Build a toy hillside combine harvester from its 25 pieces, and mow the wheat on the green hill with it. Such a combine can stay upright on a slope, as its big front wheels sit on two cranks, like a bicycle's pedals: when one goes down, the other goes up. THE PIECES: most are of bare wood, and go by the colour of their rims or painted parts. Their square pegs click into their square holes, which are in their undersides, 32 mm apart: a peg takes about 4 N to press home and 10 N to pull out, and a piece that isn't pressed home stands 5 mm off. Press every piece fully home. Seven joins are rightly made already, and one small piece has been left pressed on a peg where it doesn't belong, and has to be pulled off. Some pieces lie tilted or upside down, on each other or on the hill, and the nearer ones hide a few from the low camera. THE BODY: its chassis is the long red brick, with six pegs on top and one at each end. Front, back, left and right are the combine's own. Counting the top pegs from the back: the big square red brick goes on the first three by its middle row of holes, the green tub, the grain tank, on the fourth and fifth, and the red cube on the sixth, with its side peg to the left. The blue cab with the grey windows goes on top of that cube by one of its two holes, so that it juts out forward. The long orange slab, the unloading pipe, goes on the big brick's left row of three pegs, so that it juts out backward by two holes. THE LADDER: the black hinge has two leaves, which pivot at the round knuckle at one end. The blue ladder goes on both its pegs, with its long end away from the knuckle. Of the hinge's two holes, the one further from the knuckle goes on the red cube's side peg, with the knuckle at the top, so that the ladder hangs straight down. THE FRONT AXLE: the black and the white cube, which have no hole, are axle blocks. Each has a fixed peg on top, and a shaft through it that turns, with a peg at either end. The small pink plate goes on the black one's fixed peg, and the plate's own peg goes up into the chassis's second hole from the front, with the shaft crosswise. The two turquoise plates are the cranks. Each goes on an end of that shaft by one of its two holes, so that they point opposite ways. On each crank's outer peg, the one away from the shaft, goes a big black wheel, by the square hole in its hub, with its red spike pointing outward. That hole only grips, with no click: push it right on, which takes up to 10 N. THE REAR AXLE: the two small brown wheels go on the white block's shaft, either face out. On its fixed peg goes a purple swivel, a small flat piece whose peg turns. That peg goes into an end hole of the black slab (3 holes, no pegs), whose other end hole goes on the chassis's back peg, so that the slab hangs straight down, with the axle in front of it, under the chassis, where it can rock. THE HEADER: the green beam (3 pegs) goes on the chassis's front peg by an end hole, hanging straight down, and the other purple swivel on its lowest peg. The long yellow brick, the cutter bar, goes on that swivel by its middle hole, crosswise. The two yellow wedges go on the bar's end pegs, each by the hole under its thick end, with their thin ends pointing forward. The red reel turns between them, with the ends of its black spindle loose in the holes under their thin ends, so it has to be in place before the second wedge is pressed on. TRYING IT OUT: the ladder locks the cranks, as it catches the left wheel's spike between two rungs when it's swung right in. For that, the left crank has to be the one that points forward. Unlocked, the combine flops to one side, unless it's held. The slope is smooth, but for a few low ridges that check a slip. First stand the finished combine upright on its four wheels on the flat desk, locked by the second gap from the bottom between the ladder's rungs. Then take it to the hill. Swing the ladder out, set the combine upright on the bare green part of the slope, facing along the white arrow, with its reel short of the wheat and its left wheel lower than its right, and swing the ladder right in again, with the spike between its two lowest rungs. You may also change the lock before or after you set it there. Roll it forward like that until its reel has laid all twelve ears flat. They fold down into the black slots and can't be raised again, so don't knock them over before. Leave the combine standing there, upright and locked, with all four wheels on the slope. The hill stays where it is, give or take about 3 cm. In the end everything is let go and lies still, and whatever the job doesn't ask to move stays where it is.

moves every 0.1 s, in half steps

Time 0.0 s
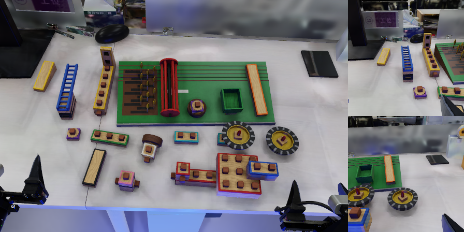C556 R576642313502508600600503497088 L428640324505507600600501495088

R494496502481498521500 L518490501494510504500
R486492505465498541500 L534480504487518511500
R480486505456500553500 L555464506483530515490
R480492505450504558500 L565462510479536519490
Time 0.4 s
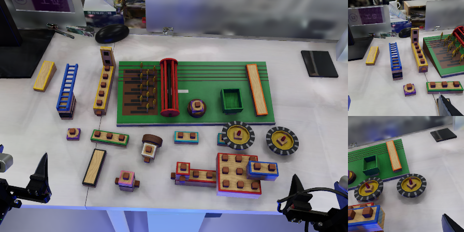C556 R575639314499531595596525493088 L435636325517518597598506482082

R480498507448508560500 L581462514475544522460
R480498507448512560500 L592464520474548524460
R480498507446518556500 L602468523476552526461
R479498509446522554500 L606472523476552526480
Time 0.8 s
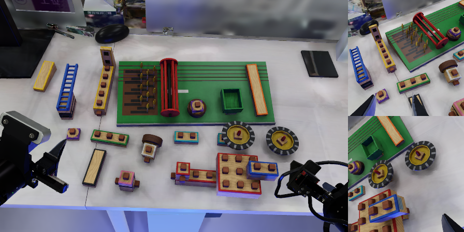C556 R571638317490560580580552471088 L453629329541538583586514451031

R481502509443526552492 L614482522478554524492
R481502509443528550492 L618490522478556524500
R481502509443532546485 L623502518479558521500
R481502509443536542488 L629508511479558521500
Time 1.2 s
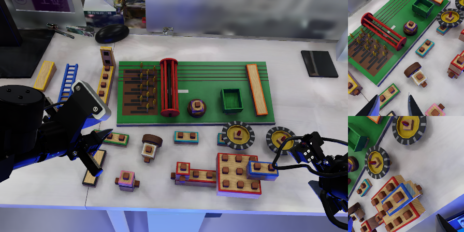C556 R568638321482581556555556438073 L477628335558557557561516422027

R480506507440540538482 L633522503481558519500
R480506507440540536488 L634532497481558517500
R478510505440542534487 L631544487481556515500
R478512505438544530492 L629548481483554513500
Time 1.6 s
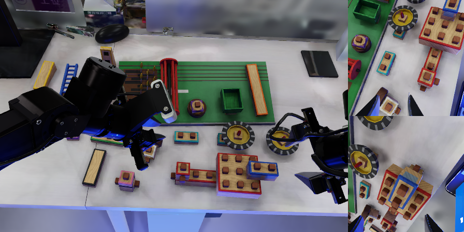C556 R565640325474592529524535410054 L503635335566570527528510404027

R478518505438546526500 L616552472485548511500
R478522505437546522500 L602552469487544509500
R476530500451536515500 L586548466486536507500
R476538494466524508500 L574546467488530505500
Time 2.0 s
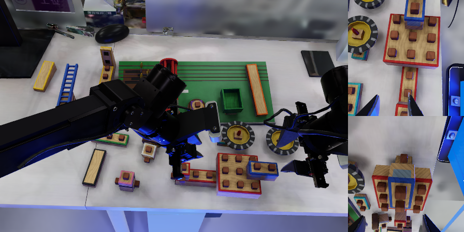C556 R561645327467594505498504400052 L522647331564577504503503400027

R483522491482512505500 L558542472492522503500
R494506494492506503500 L549538479494514500500
R498498494 L527518490496508498500
R498498494 L514500495498504496500
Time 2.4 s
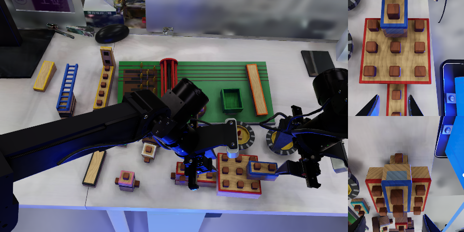C556 R560647327467594502494500400052 L529654328562578497495500400027

R498498494 L506490498500502494500
R498498494 L504490498
R498498494 L502492496
R498498494 L502492496
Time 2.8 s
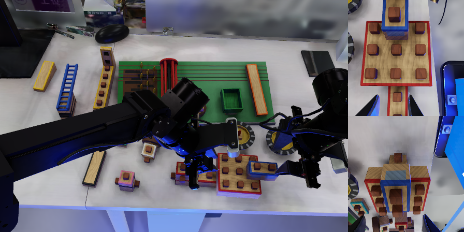C556 R560647327466594501494499400052 L529654328563577496495500400027

L502492496
L500492498
L500496500
hold
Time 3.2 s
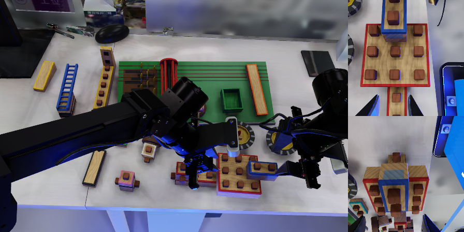C556 R560647327466594501494498400052 L530653327564577496494499400027

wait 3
R494518500502498500500 L512514501
R488538503 L524526504
R486542507 L530536502
R489538509 L530536500
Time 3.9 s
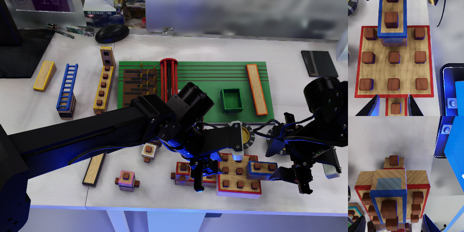C556 R558653326466594501495499400052 L533657327564576495493499400027

R491534509 L526528500
R492530507 L522524502
R494524506 L514518505
R496520504 L510514505
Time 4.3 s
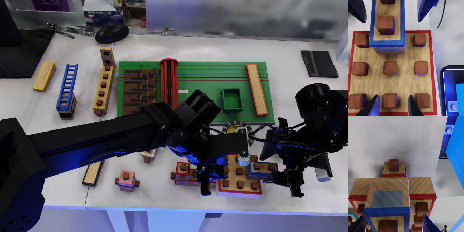C556 R556657326466594501495499400052 L537661327565576495493499400027

R498514504 L506510506
R500508504 L504506504
R500506504502500500460 L502506504
R502506502500500500460 L502506504
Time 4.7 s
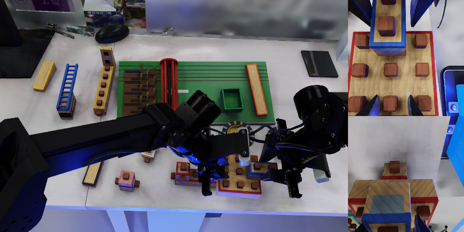C556 R556658326466594502495500400034 L537661327565576495493499400027

R502504502500500500463 L502506504
R500504502500500500469 L502506504
R500502502500500500469 L500504502
R502502502500500500469
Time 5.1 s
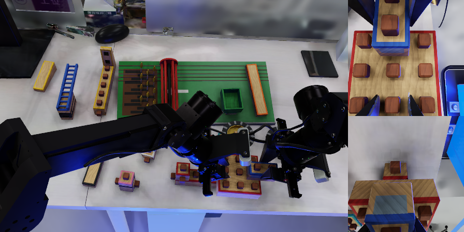C556 R556658327466594502494500400031 L537662327564577496494500400027

L500500500500500502473
L500500500500500502473
L500502500498500500487
L498502500498500500487
